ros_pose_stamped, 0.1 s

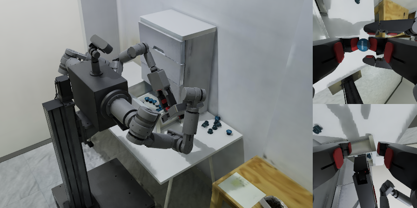R 410 -126 188, 12 64 -76, -98 22 3, 106. L 429 -102 205, 8 -55 -83, -18 -83 53, 3. Camera -550 -1267 1316, 49 67 -56, 81 -59 0
right_pose: {position: {x: 0.4102, y: -0.1261, z: 0.1881}, orientation: {x: -0.584, y: 0.735, z: 0.226, w: 0.261}}
right_gripper: {position: 0.1060}
left_pose: {position: {x: 0.4285, y: -0.1019, z: 0.2054}, orientation: {x: 0.954, y: -0.073, z: 0.065, w: 0.283}}
left_gripper: {position: 0.0034}

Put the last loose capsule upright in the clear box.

right_pose: {position: {x: 0.3670, y: -0.1127, z: 0.1750}, orientation: {x: -0.421, y: 0.811, z: 0.341, w: 0.222}}
right_gripper: {position: 0.0974}
left_pose: {position: {x: 0.4333, y: -0.0497, z: 0.2182}, orientation: {x: 0.964, y: -0.060, z: 0.062, w: 0.251}}
left_gripper: {position: 0.0000}
